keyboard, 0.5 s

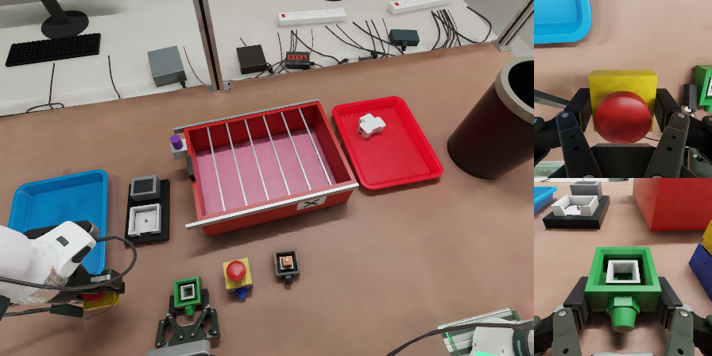R -199 777 90, -18 35 92, 98 0 19, 63. L -362 668 87, 0 100 1, 98 0 19, 63. Camera 790, -1 88 48, 100 1 0

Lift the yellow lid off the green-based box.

R> a1 z19 L> x40
